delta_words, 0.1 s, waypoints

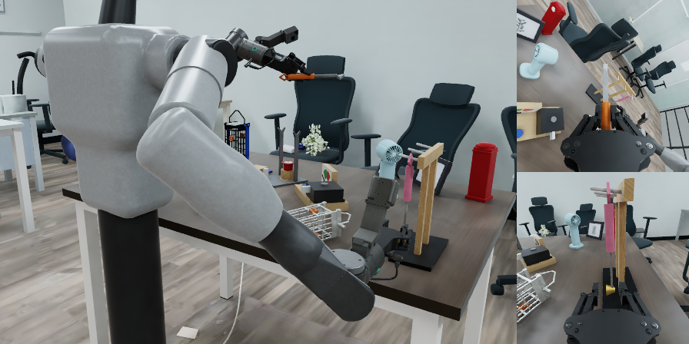R 268 327 811, 56 0 83, 83 4 -56, 32. L 140 53 1254, 82 33 -46, -10 -72 -69, 14. Camera 417, 0 26 97, 100 0 0

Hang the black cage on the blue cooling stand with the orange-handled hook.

R left 4 up 5 away 8 tipright 1 open 1 L up 1 tipaway 0 close 14
